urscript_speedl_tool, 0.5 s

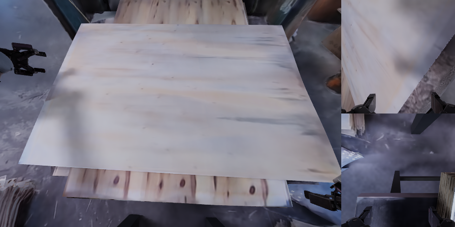R 510 558 -73, 1 99 17, -100 0 5, 88. L -611 508 484, 61 67 41, -57 74 -36, 87. Camera 665, -1 92 39, 100 1 0

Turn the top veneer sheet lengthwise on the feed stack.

speedl(in_tool([0.000, 0.000, 0.000, 0.00, 0.00, 0.00]), a=5) # right
rq_move(0) # right
speedl(in_tool([-0.003, 0.009, 0.001, 0.02, 0.00, 0.00]), a=5) # left
rq_move(1) # left
